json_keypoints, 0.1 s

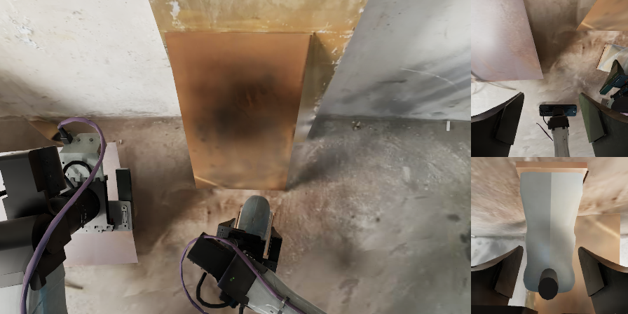R 264 8 113, 42 -10 -90, 21 98 -1, 87. L 269 269 314, 49 -1 -87, 0 -100 2, 87. Camera 152 4 921, 34 5 -94, 2 -100 -5
{"right": {"points": [213.4, 20.1, 221.1, 252.1, -44.6, 113.5, 274.9, 59.9, 112.1]}, "left": {"points": [210.9, 270.9, 418.5, 269.3, 216.0, 314.5, 268.9, 323.0, 312.8]}}

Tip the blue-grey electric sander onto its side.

{"right": {"points": [216.5, 18.6, 219.8, 253.7, -45.6, 111.4, 277.5, 58.7, 110.6]}}
